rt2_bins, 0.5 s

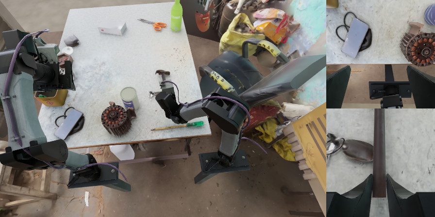R 354 -75 50, 90 1 -43, 7 -99 11, 20. L 275 351 322, 50 1 -86, -2 -100 -3, 87. Camera -158 -12 861, 48 -3 -87, -9 -100 -2

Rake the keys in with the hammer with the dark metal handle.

0 159 91 118 139 118 140 255 128 128 128 128 128 128 0
